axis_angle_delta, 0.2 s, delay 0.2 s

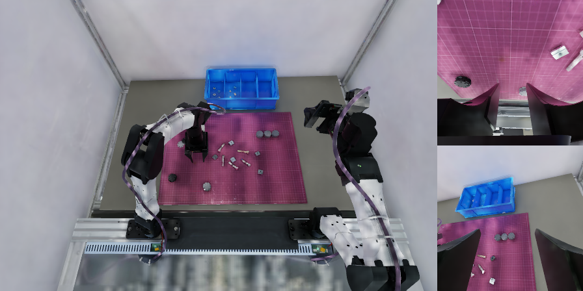R 311 -282 323, 98 7 -17, 2 -96 -28, 84. L 279 145 58, -8 2 -100, 5 -100 -2, 39. Camera -156 14 957, 48 4 -88, 1 -100 -4

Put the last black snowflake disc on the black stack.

right position: 0.0 0.0 0.0; rotation: -0.42 -0.87 -0.24 0.1
left position: 9.9 5.8 -0.3; rotation: 0.80 -0.57 -0.17 5.9; gripper: 3.8
